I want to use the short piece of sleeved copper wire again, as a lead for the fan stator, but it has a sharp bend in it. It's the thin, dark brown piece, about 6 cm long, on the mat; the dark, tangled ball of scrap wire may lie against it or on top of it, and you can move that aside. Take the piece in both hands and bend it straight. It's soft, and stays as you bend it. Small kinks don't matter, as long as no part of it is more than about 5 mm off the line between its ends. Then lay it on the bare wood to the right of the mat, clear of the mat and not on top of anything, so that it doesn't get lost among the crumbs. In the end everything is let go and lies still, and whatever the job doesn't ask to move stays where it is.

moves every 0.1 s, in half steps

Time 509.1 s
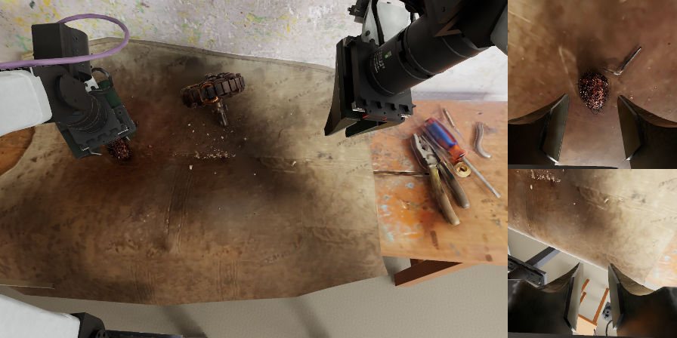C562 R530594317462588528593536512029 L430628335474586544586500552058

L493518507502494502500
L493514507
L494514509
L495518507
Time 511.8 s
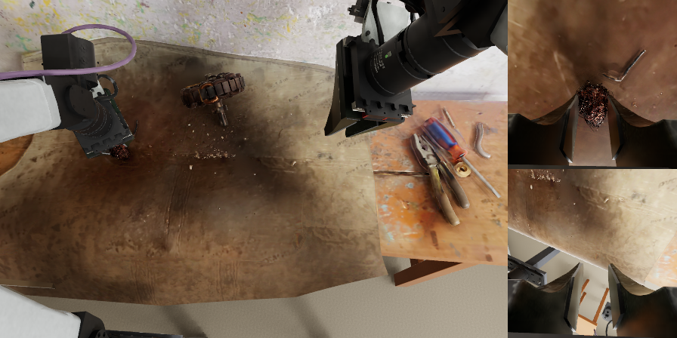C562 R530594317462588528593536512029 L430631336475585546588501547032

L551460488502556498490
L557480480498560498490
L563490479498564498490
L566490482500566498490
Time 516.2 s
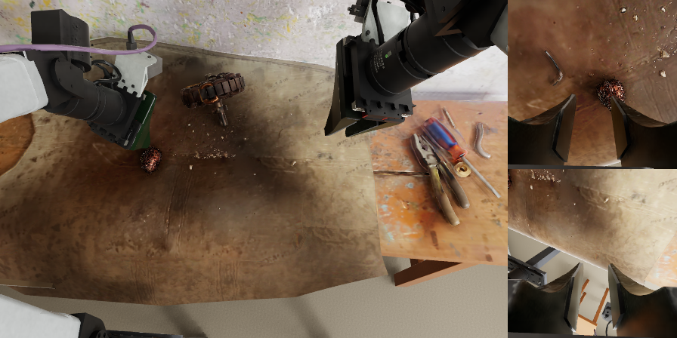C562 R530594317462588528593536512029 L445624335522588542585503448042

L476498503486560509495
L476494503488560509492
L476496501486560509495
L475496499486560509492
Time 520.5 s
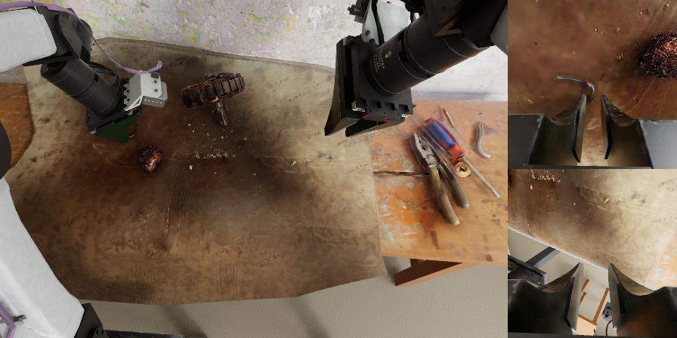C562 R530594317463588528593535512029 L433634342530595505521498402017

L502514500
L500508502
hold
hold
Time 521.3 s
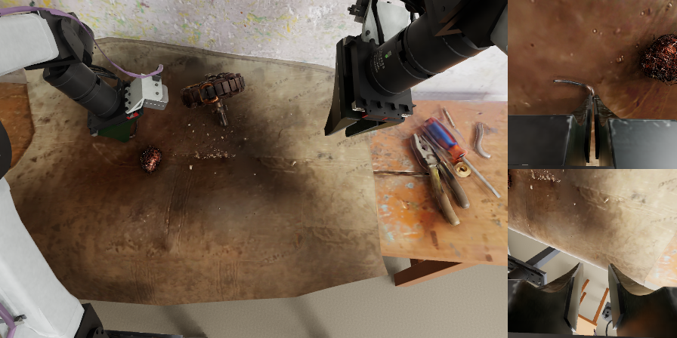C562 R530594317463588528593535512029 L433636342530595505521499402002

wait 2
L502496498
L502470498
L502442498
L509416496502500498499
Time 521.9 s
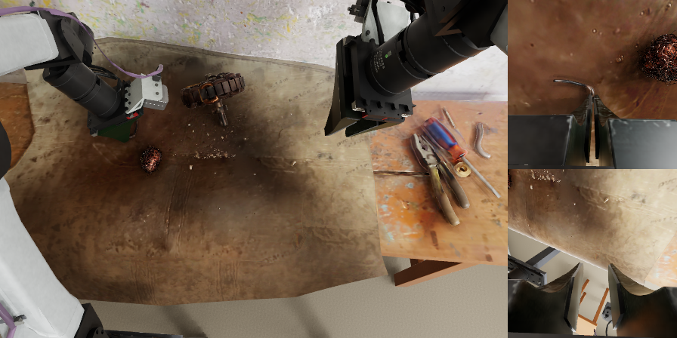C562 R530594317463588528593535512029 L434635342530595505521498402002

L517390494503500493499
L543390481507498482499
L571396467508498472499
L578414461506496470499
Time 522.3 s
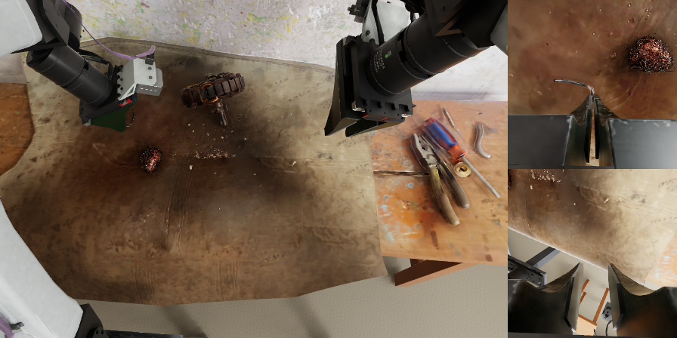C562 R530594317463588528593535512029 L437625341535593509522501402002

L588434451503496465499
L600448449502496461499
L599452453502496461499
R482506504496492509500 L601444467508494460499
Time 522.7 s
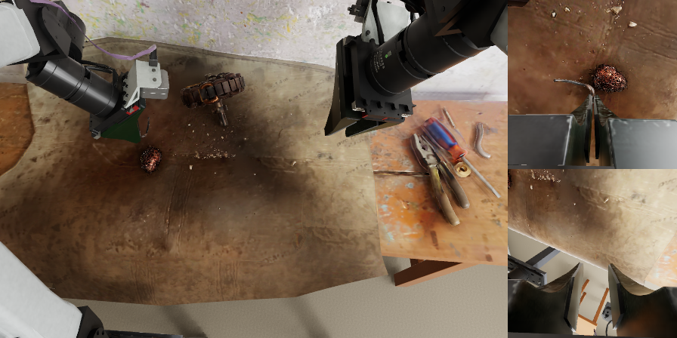C562 R530594317462588528593536512029 L447622333549587508523496403002

R462512506492486520500 L603440475514492458499
R453514508491484526500 L598442478514494460499
R442514506488480533500 L599440477514494460499
R435508511491478537500 L600440481516494458499
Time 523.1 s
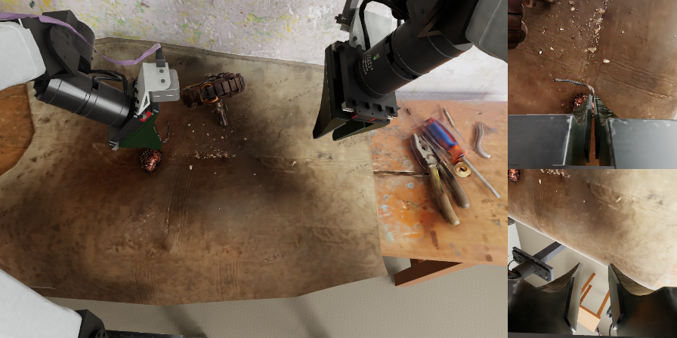C562 R525598318454586519588545514029 L459620328562578512525495403002

R437504513493478536500 L594442479514494458499
R433504514494476538500 L598440478513494456499
R431502514494476540500 L600438479513494456499
R436500515496478540500 L596440482514494458499
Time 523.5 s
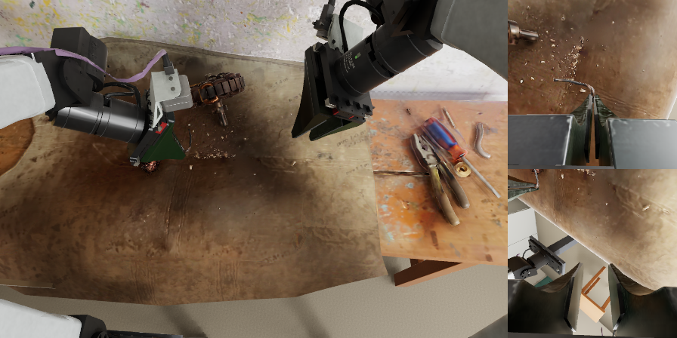C562 R518600320442581510581556517029 L470618322572568515527493404002

R435502513494476540500 L598436482513494456499
R437500511494478540500 L593434485515494456499
R439500511494478540500 L589436486514496458499
R454498503496484531500 L569438496514498467499
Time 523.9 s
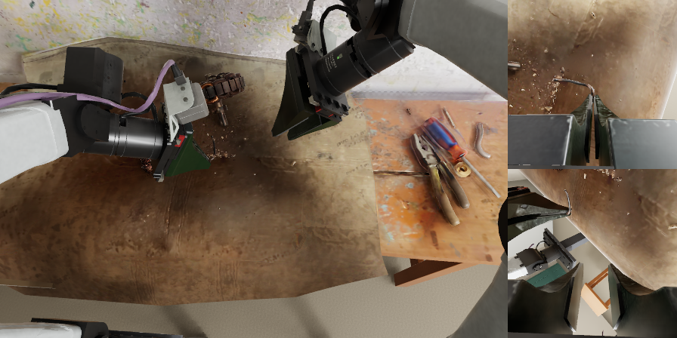C562 R509603322429571500569569520029 L483615316582555519529490405002

R460494504498486529500 L560438502514498469499
R464492505499486527500 L553442501515498472499
R463494508499486527500 L554444493513500473499
R466498503497488525500 L550444496513502475499
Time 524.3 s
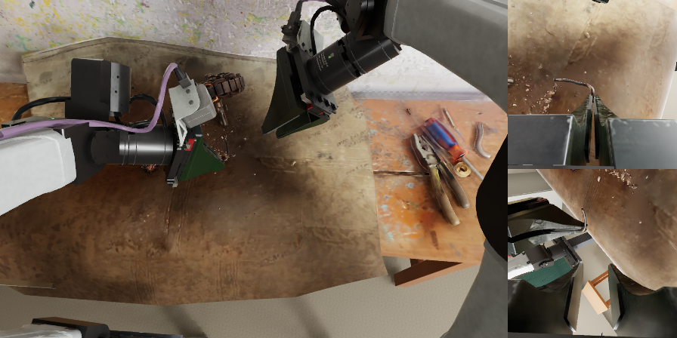C562 R505603323424565495562575523029 L488614315585547522531489405002

R471498500496490521500 L545444499514502477499
R476496501498492519500 L538446498512502481499
R476494503498492519500 L538448496512504481499
R478496501498492519500 L536448497512504481499
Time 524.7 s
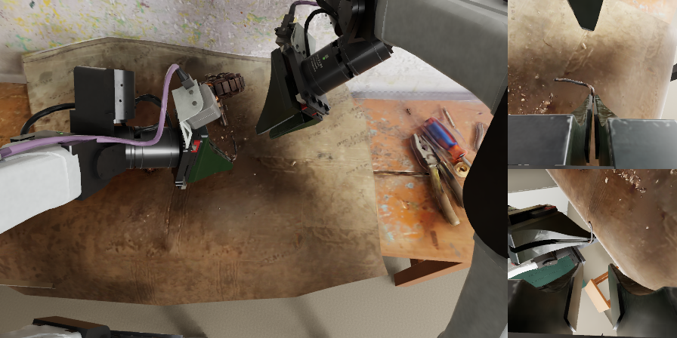C562 R503603323421561492558578523029 L492613314588542524532489406002

R478498501498492519500 L536450495513504483499
R482498500497492517500 L532452495511504485499
R484496499499494515500 L526450499512504487499
R487494499499494513500 L521454502512504489499
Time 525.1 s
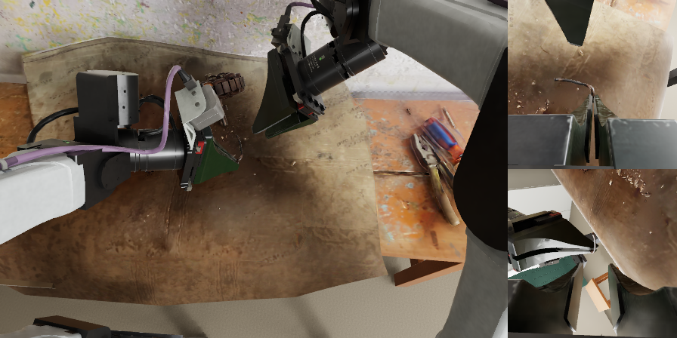C562 R502604324419559491555580523029 L494612314589539525532488406002

R489494498500496512500 L516458501510504490499
R489494498500496510500 L516460497511506492499
R489496498498496511500 L516460497511506492499
R491498498498496509500 L516464497509506492499
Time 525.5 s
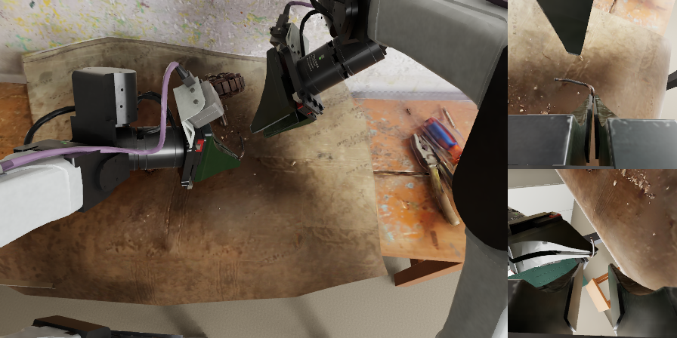C562 R501603324418556490553581524029 L495609314590536525530490405002

R494500499499498506500 L510476498507504494499
L504488501
L502494502
hold
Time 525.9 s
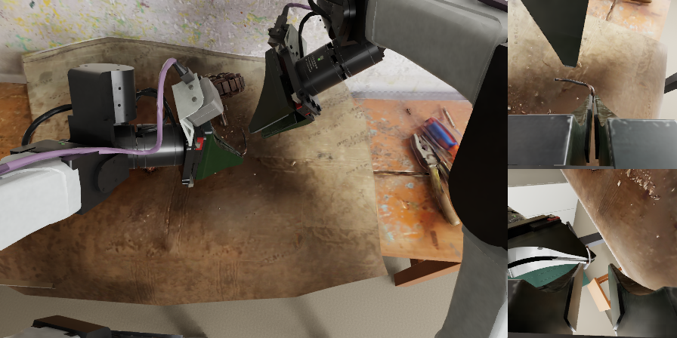C562 R500603323417554489551583524029 L496607313591534525529491405002

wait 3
R493496495502498500500
R482494491504496501500
R480496490
R480500492
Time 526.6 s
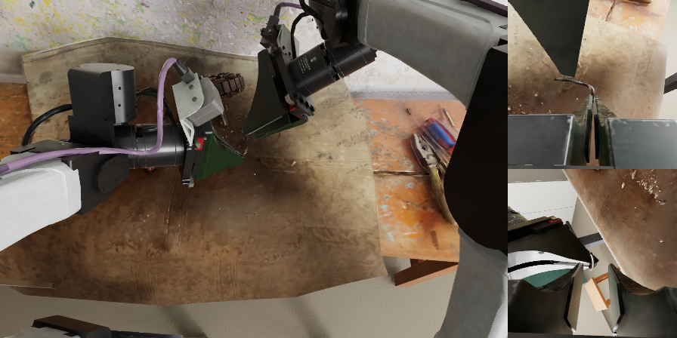C562 R497603323417554488549583527029 L496607313591534524529491405001

R487504495
R489504496
R487504497
R487504497
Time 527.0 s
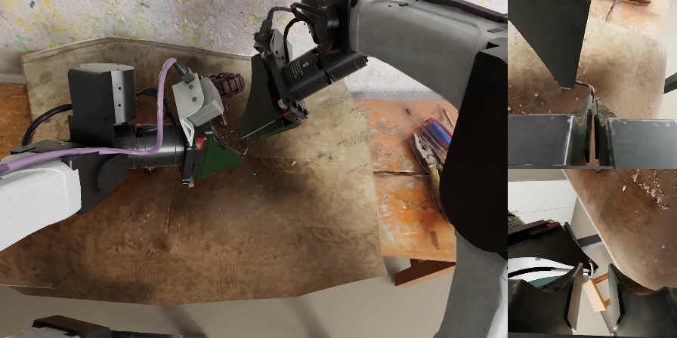C562 R495605322417554487549583528029 L496607313591534524529491405001

R489502496
R491502498
R491504498
R493504497
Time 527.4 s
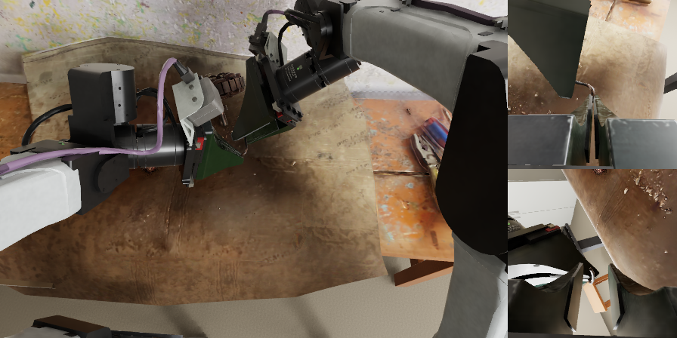C562 R493606322416553487549583528029 L496607313591534524529491405001

R497500496
R500498498
hold
R504498497
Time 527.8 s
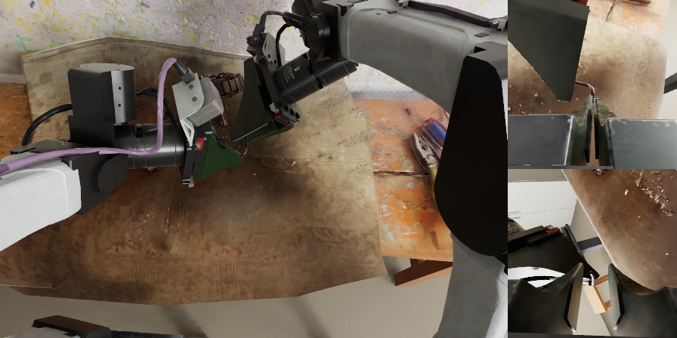C562 R492606322416553488548583528029 L496607313591534524529491405001

R504498497
R504496497
R502494502
R502494502
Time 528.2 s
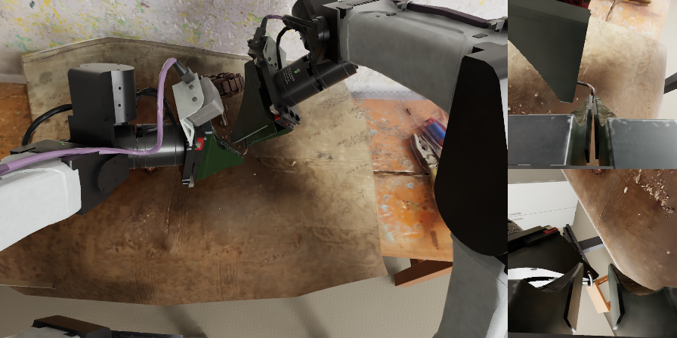C562 R492607322416553487549583526029 L496607313591534524529491405001

R502494502
R502494502
R502494502
R502496502
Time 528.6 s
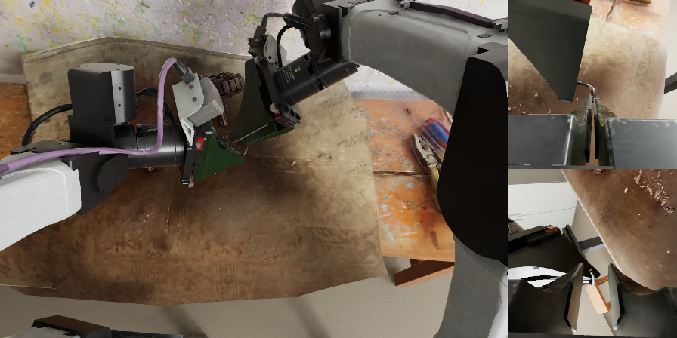C562 R492606322416554488549583526029 L496607313591534525529491405001

hold
hold
hold
R500500500500500500470
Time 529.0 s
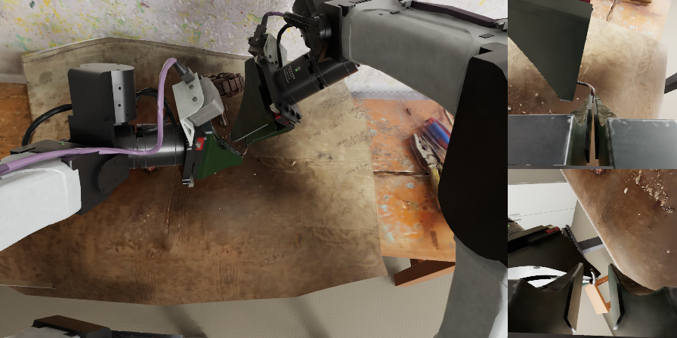C562 R493606322417554488550583526021 L496607313591534525529492405001

R500500500500500500470
R500500500500500500486
hold
hold
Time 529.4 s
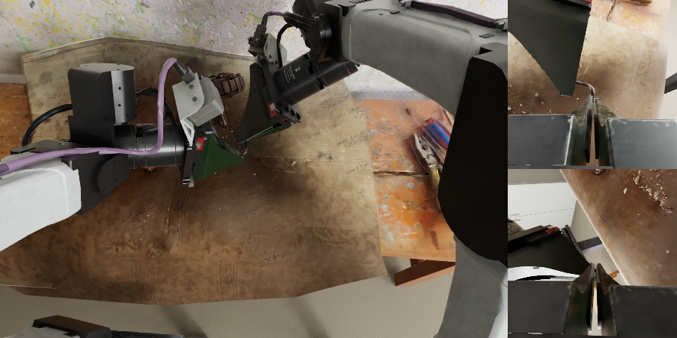C562 R493606322417554488550582527002 L496607314591534525529492405001

hold
R502498500508504498498 L500500500493496497499
R502494502514508497498 L500500500487490497499
R504490501526514497498 L500500500478484494499
R503488504536516495498 L498500502472478494499
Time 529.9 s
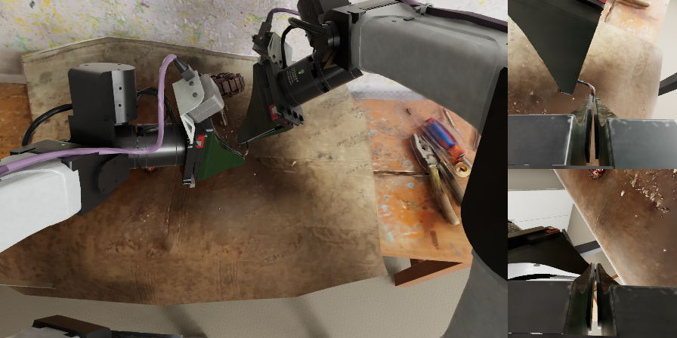C562 R494605321417556497552580530002 L497606313591534525531485406001

R501486504542516495498 L497502505468472492499
R496486509546514497498 L493504507468468492499
R493488507547512499498 L492506510466464493499
R491490506547510500498 L490510510466464493499
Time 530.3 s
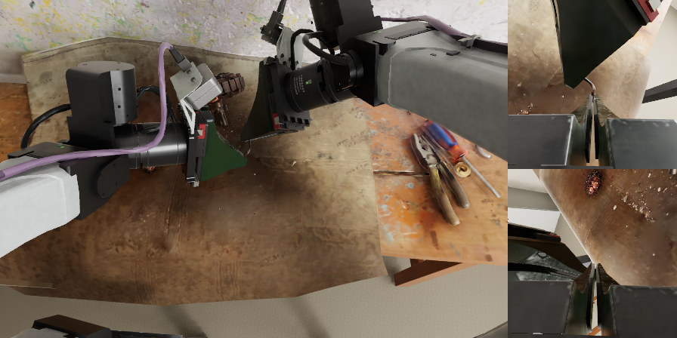C562 R495602321419556517557570543002 L497605312589535529541468414001

R493490504547506502498 L490512510466464493499
R490488502550504504498 L490510510466464493499
R490486500551502508498 L490510512466464495499
R492486500551500510498 L490508512466464495499
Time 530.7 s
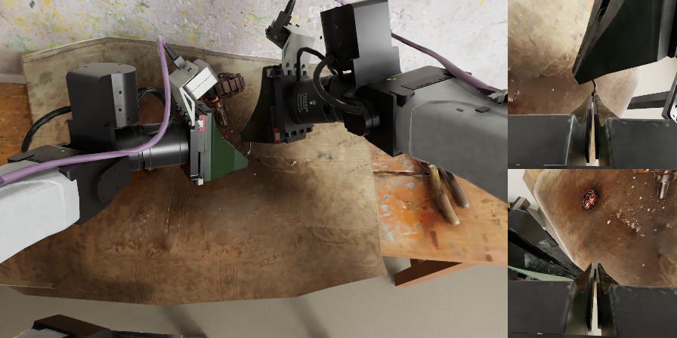C562 R495600320419550531558561555002 L497605312586537533549454426001

R490490502536498507498 L490510512477470497499
R488494502523496503498 L488508511485478499499
R486498503513494501498 L488510509494484499499
R488502500508496500498 L489512508496488501499
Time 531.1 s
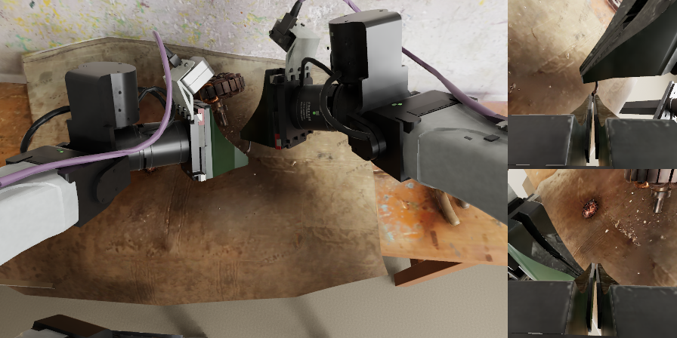C562 R495599320418542538557554562002 L497605312584539537554446435001

R490502500506496501498 L489514506498490500499
R490502500506496501498 L489514506498492502499
R492502500 L493512506500494502499
R492498502 L496508503
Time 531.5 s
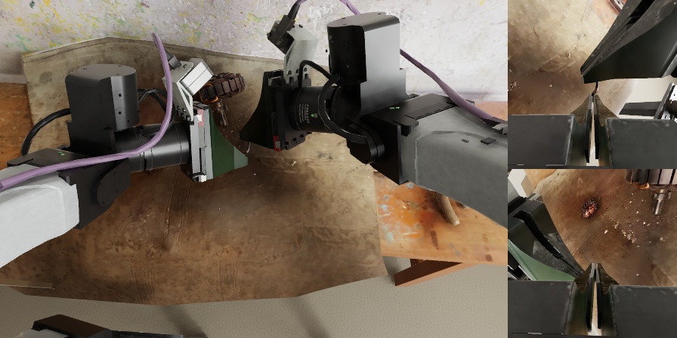C562 R495599320418542538557553563002 L497605313583539538555446436001

R494498499 L496508501
R494498499 L496506501
R496498499 L498506500
R496498499 L498506500
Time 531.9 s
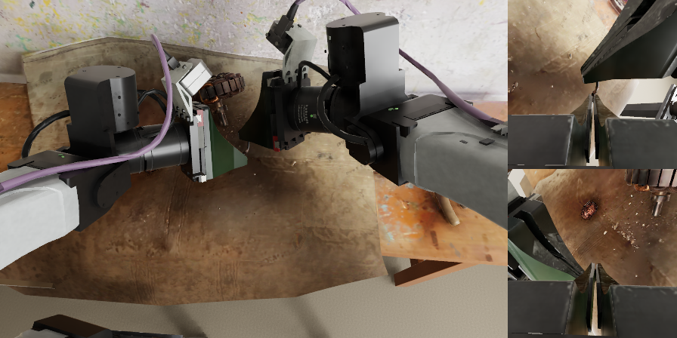C562 R495599320418542539557552564002 L497606313583539540556447436001

R496500499 L498506498
R496500499 L498506498
R496500499 L498506498
R496500499 L498506498
R496500499 L500506498
R497498496 L500506498
R497498496 L499506496
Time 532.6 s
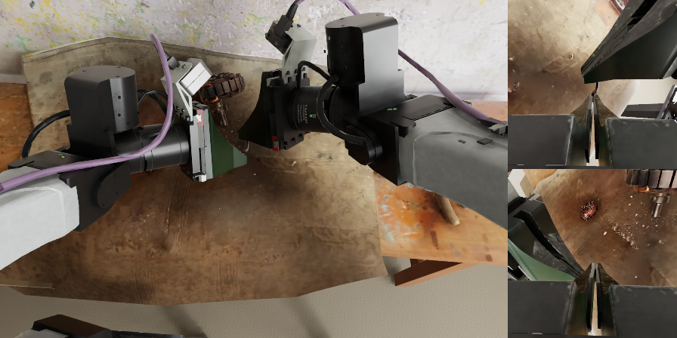C562 R495599321418541539556551565002 L497606313583539540556447437001

R497498496 L499504496
L499504496498500498521
R497498496 L501504496498500498521
L500504498498500500516
R513504512501506496498 L502496500
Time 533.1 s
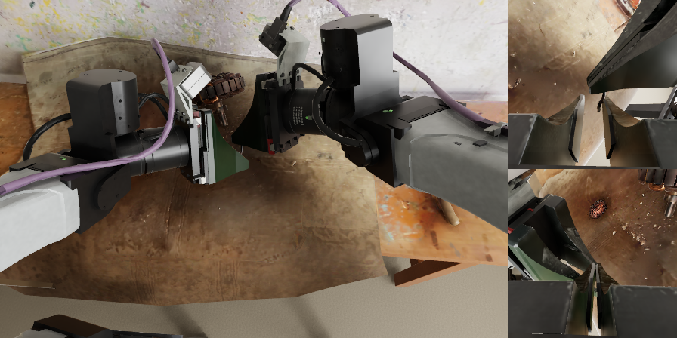C562 R492598318415540535553554565002 L496607313582541541558447438021

R515504515501506496498 L504494501
R513504514501506496498 L504494499
R513504512501506496498 L504494501
R517506515501504496498 L504494501
R522510518501504496498 L502494502
R528514519501504496498 L502494502
